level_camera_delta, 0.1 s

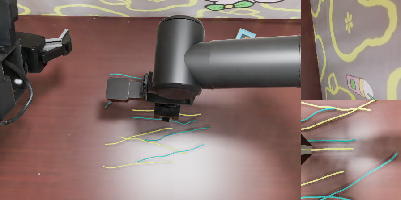R 43 807 204, 0 100 1, 7 -1 100, 1. L -215 624 330, 13 58 80, 99 0 -16, 107. Camera 842, 1 96 27, 100 -1 0

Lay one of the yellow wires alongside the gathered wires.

R498512495499500500499
